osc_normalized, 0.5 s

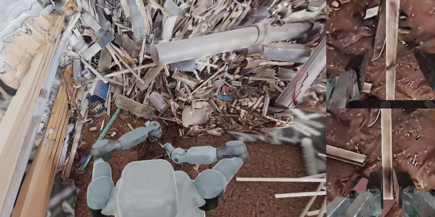R 291 -85 89, 27 21 -94, 60 -80 0, 13. L 402 -1 91, 0 0 -100, 61 -79 0, 57. Camera 33 -49 1522, 41 -2 -91, -8 -100 -1

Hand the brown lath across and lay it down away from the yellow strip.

[0.017, -0.156, 0.000, -0.003, -0.001, 0.017, 0.99, -0.099, 0.053, 0.173, -0.016, -0.051, -0.207, -0.15]
